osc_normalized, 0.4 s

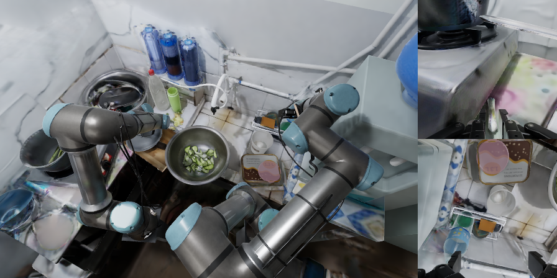R 370 -350 426, 47 -1 -88, 1 100 0, 88. L 449 571 35, -35 79 -50, 93 37 -6, 20. Camera -114 -50 1077, 49 3 -87, 6 -100 -1

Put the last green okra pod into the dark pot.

[0.000, 0.000, 0.000, 0.000, 0.000, 0.000, -1.00, -0.003, 0.014, -0.027, -0.010, 0.012, 0.014, 0.53]
